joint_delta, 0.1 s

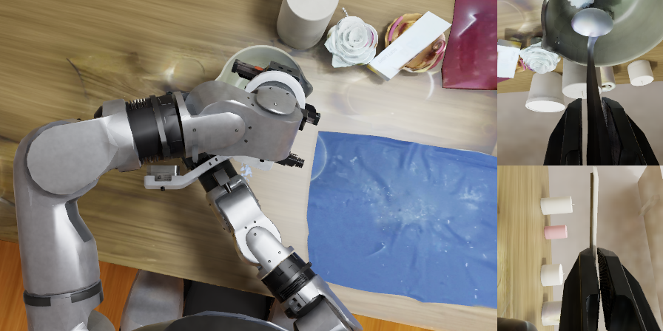R joints -29 3 46 17 -73 9 -8, 313 134 122, 73 68 4, 2 -8 100, 3. L joints -112 38 -90 6 26 -21 -66, 354 4 194, 57 -5 -82, 12 99 2, 13. Camera 141 33 870, 14 -2 -99, 21 -98 5

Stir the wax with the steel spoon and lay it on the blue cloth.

R500500500500500500500497 L499503512437485551467487
